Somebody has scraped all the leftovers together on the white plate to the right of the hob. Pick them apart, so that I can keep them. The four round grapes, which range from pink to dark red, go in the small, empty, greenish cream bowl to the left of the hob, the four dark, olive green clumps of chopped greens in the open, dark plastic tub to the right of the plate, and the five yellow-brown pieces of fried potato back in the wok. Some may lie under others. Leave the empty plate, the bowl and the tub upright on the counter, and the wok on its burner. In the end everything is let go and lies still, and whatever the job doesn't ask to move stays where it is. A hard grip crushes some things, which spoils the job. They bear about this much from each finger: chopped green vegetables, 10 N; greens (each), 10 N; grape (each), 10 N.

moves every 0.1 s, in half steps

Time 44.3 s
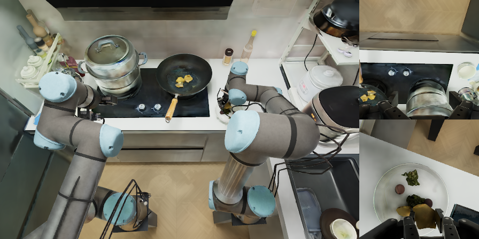C560 R569744411500600502406501467038 L423666362497589545400498496088

R411376583510500500490
R408378586510500500490
R406380588508500500490
R405384590508500500490
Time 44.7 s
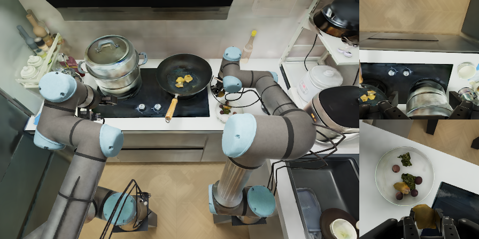C560 R558729421500600506406502467038 L423666362497589545400498496088

R403386589508500500490
R403388591508500500490
R427414568506500500490
R449442547
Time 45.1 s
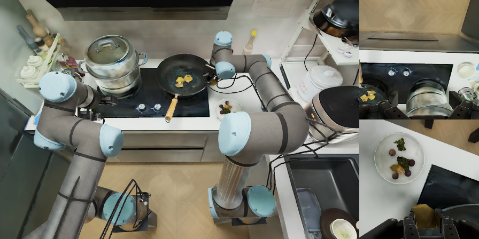C560 R547717431500600509406503467038 L423666362497589545400498496088

R470466528
R486482513
R494490507
R497494503
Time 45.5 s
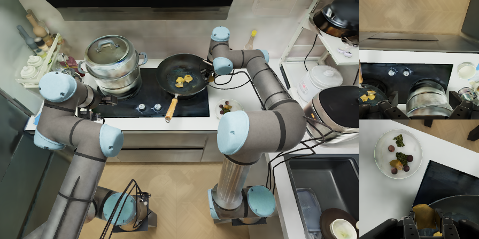C560 R545714434500600510406503467038 L423666362497589545400498496088

hold
hold
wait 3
R489514512500492500490
R461546540502472499490
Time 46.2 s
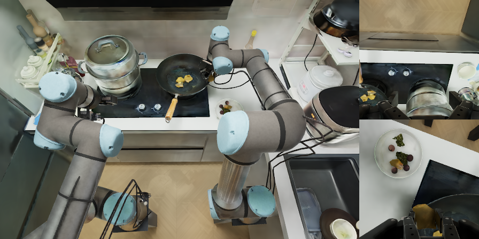C560 R544714434500599510406503466038 L423666362497589545400498496088

R419590577503444495490
R376638609506420491490
R344674622507402489490
R370644597504420491490
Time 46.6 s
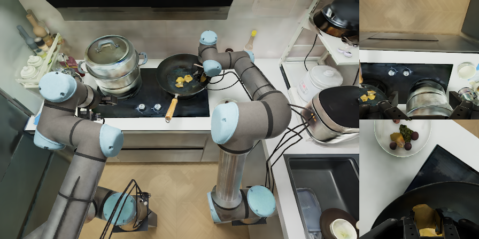C560 R532728445500599512420507441038 L423666362497589545400498496088

R372646583504424491490
R396618561504440493490
R426586541503458495490
R452554525503474497490
